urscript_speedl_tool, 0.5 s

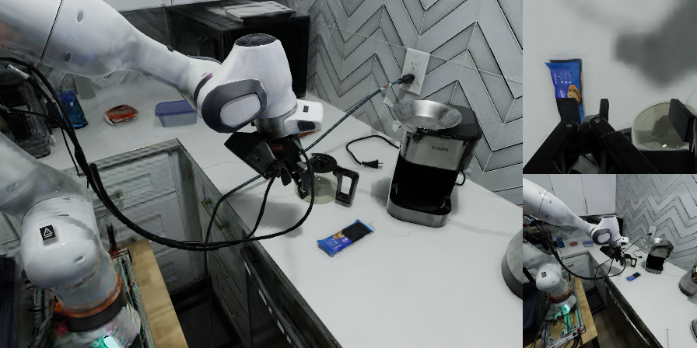R 66 478 615, 23 97 8, -54 6 84, 60. Camera 602, -1 58 81, 100 2 0

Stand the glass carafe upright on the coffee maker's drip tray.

speedl(in_tool([-0.117, -0.068, 0.024, -0.28, -0.58, -0.37]), a=5)
rq_move(134)
